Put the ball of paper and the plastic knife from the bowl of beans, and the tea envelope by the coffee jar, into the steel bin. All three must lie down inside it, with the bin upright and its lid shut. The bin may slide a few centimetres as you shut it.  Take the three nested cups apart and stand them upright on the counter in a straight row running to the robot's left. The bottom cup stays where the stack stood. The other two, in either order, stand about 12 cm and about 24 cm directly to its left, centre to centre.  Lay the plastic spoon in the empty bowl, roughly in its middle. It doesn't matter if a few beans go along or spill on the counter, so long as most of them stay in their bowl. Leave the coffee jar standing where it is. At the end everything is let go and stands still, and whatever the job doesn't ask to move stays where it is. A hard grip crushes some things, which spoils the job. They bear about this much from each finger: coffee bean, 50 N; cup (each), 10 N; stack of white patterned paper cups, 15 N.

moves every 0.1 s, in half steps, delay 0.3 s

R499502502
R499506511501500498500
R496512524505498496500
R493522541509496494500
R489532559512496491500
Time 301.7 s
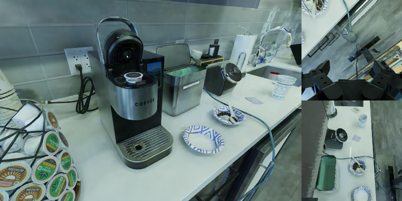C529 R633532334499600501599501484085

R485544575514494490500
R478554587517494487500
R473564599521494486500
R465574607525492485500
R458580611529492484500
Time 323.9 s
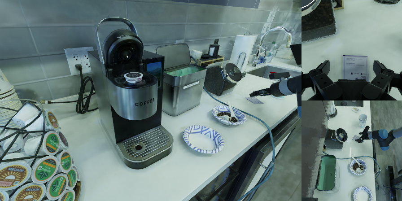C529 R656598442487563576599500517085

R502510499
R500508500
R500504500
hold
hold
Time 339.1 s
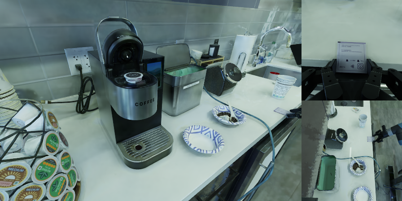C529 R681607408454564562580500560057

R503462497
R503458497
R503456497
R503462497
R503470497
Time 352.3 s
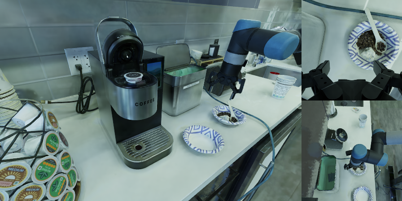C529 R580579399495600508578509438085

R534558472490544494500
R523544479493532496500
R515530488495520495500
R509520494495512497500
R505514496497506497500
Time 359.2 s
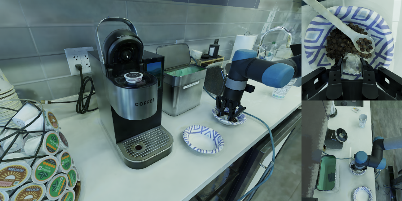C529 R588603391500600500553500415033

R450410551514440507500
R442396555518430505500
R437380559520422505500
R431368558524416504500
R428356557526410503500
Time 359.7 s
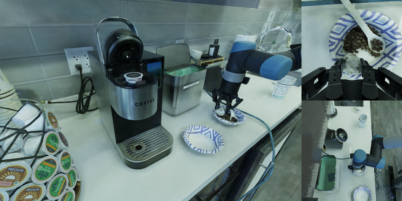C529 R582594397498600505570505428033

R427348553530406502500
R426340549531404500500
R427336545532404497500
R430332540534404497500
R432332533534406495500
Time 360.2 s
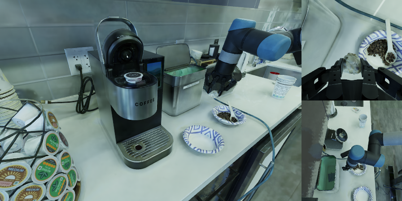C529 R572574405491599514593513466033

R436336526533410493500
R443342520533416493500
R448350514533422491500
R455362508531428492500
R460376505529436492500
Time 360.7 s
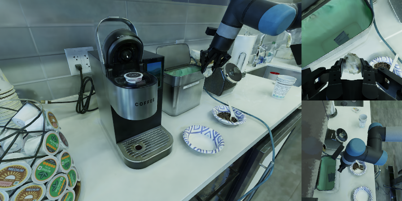C529 R562550411483595525598513517033

R468394503525446493500
R473414501521458494500
R481438499515470496500
R489460499510480497500
R494478500506488498500
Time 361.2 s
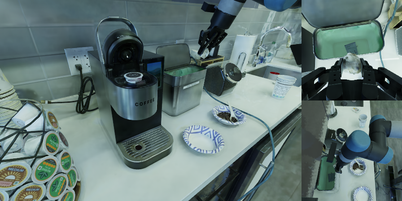C529 R555530412476592532585504552033

R498488501502494499500
R498494501
hold
hold
hold
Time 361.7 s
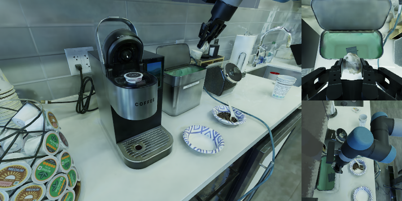C529 R553524412474590534579500561033

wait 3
R493526512497500497500
R474590540492500494500
R448680574484500488500
R426772601479500483500
R436740586481500484500
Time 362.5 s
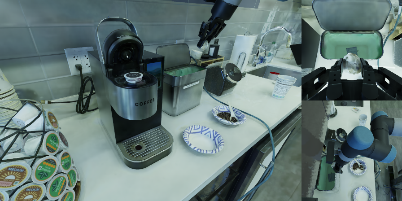C529 R553524413474591534579500561033

R434784584479500483500
R454712558484500486500
R456728551484500486500
R465698539486500487500
R476650527489500491500
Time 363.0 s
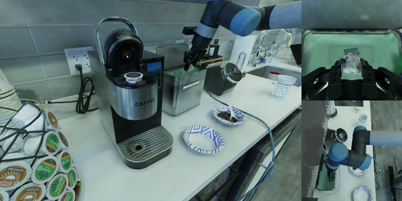C529 R544555425480595525579500561033

R484602517494502493500
R492560508
R497532503
R499518502
R498512501
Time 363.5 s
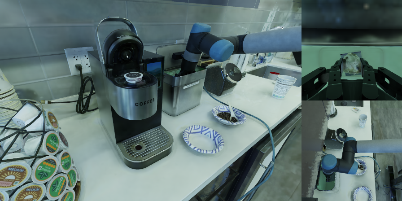C529 R539581430486597519579500561033

R500510500
R500506500
hold
hold
R500500500500498500520
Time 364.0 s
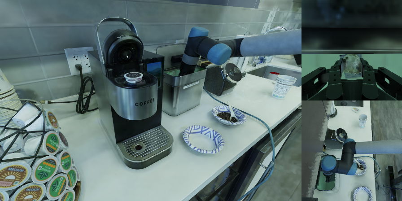C529 R539584431487597519579499561033

R500498500498498501520
R500498500498498501520
R500498500498500501520
R500498500500500500511
hold
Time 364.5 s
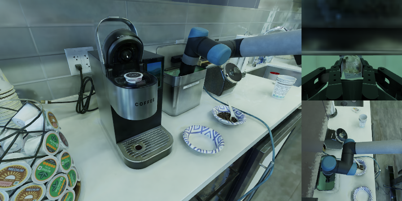C529 R539584431487597519579499561037

hold
hold
hold
hold
hold
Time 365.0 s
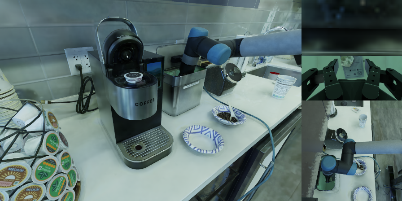C529 R539584430487597518579500561053

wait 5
R502470499505500505500
R504392501519500516500
R511288493537502531500
R524188475556500545500
R522226475548500541500
R520294476537500529500
R530274459542500532500
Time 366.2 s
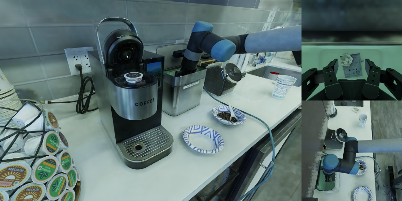C529 R539574431481595525579499561053

R539262444545500535500
R534300449539500529500
R532324450534498526500
R521384463523498517500
R514428475513498511500
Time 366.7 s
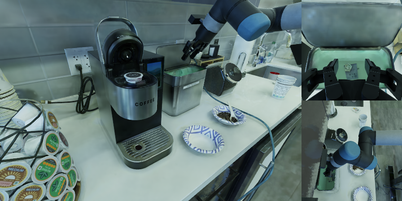C529 R543536426465581546580500561053

R507460486508498506500
R502478493
R501488496
R499492498
R499494498
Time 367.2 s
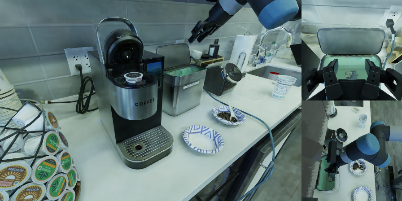C529 R546520421458572555579500561053

hold
hold
hold
hold
hold
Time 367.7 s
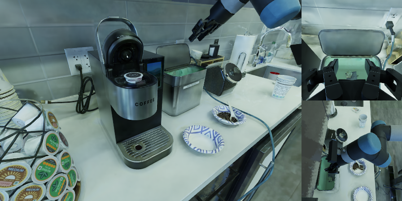C529 R546518421457571555579500561053

R496500507
R485498523498502499500
R469494546
R450494574495502497500
R431496596
R416502612495500495500
R408508620495500495500
R408518618495500495500
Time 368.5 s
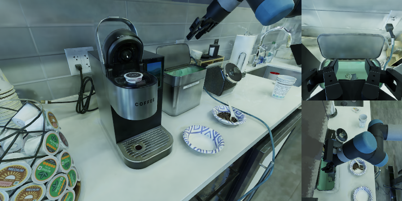C529 R544517425458572555579500561053

R410526610495500495500
R417534597495500495500
R428538580495500495500
R442538561495500495500
R456534543495500497500
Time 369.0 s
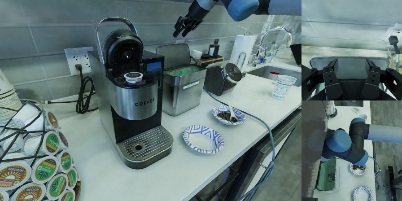C529 R531517443459574553579500561053

R471528524
R481520513
R489516507
R492514502
R494512502
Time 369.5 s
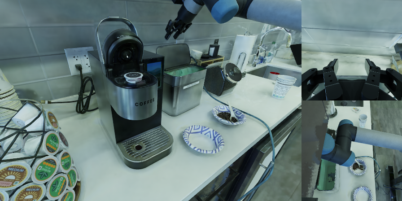C529 R523520452460576552579500561053

R494512500
R494510500
R496508499
R498504501
hold
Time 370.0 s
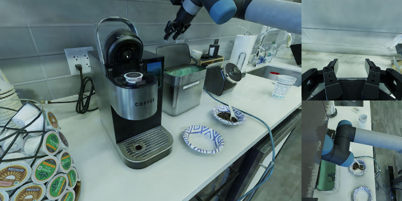C529 R522522452460576551579500561053

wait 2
R502510499
R502522499
R502532499
R503536497
R509528489
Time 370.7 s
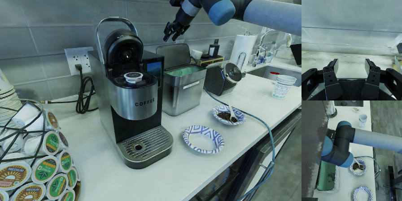C529 R522523452461576551579500561053

R516518481
R522502473
R527490468
R530482465
R533482462
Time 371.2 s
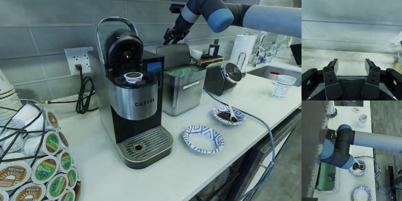C529 R522529451461577551579500561053

R533484462
R535486460
R535488460
R535490460
R535492460
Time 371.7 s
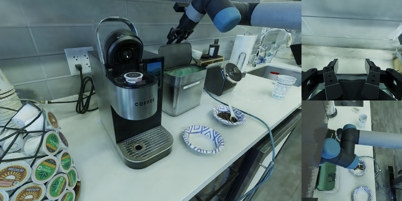C529 R526528446461576551579500561053

R535494460
R535496460
R535496461
R529496469
R526496472
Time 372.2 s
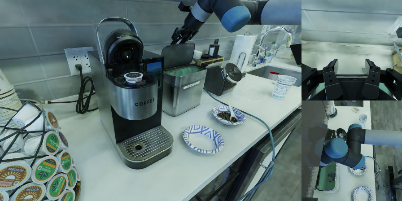C529 R531528440461577551579500561053

R524498475
R522498475
R523500477
R521500478
R521500480
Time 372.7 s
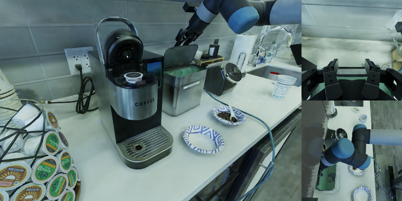C529 R534529436461577551579500561053

R519500480
R518500483
R516500483
R515498486
R513498486
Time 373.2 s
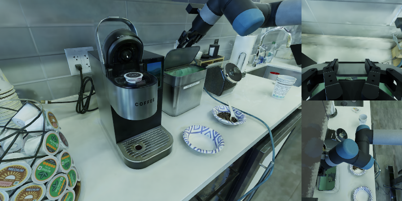C529 R537530433461577551579500561053

R513498488
R511498489
R512496491
R510496491
R510494491
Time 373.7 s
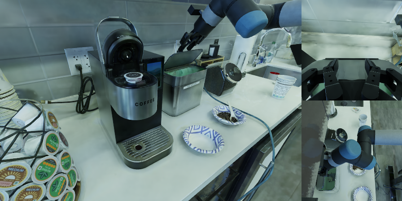C529 R538531431461577551579500561053

R511494493
R509494494
R509494494
R509494494
R509494494
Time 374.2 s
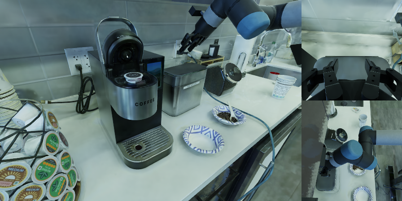C529 R539532430461577551579500561053

R509494494
R511496493
R510496491
R510496491
R509494494
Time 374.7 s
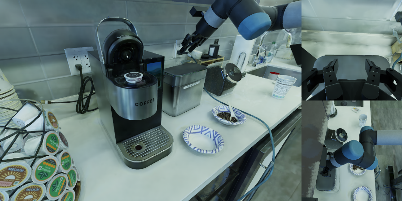C529 R540533429461577551579500561053

R507494494
R505492496
R506492498
R506490498
R504492499
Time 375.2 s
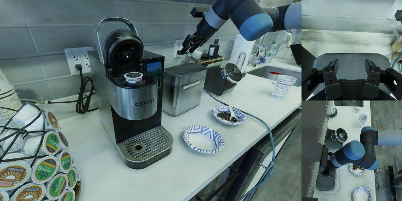C529 R541533428461577551579500561053

R504494499
R502496499
hold
hold
hold
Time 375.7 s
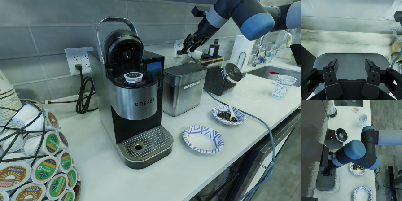C529 R541532428460576551579500561053

hold
R515508500496506499500
R560524498484522496500
R624548491469544494500
R695570476454570490500
R753588454444592486500
R712572457453576488500
R729576436453584486500
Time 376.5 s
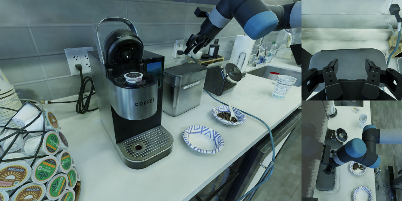C529 R548534427465579550584503555053

R729572421457584485500
R721568413458584482500
R686556421467570484500
R629538440476550488500
R577522463486530493500
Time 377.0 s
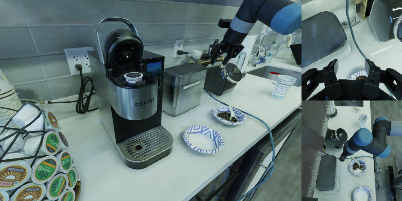C529 R582546420490592537599505513053

R540512479493516496500
R520506490497508497500
R511504495
R505502496
R504502499
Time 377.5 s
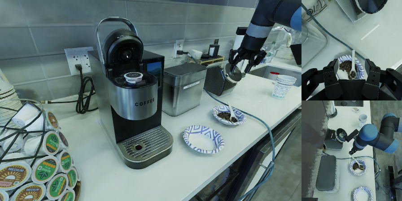C529 R600551412503596527599500488053

hold
hold
R497522503
R494580510
R493652512
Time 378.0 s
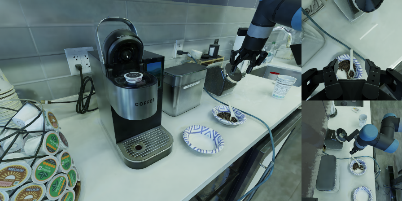C529 R601552411504596526599499487053

R496716507
R498742499
R502714491
R501656489
R502598491
R500554494
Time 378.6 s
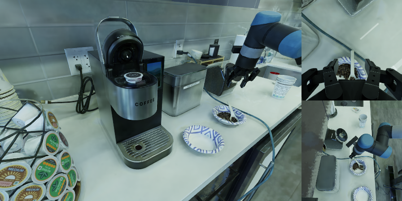C529 R601573413504596526599499487053

R499530496
R498516499
R498510501
R498504501
hold
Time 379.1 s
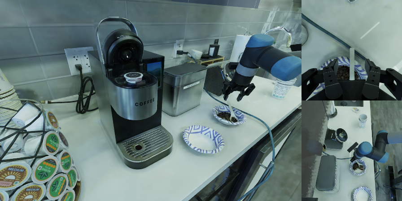C529 R601588411504596526599499487053

hold
R498496501
R498496501
R498496501
R498496501
R498496501
R498496501
hold
R503502512501500502477
R506508521501500502477
R507510525501500502477
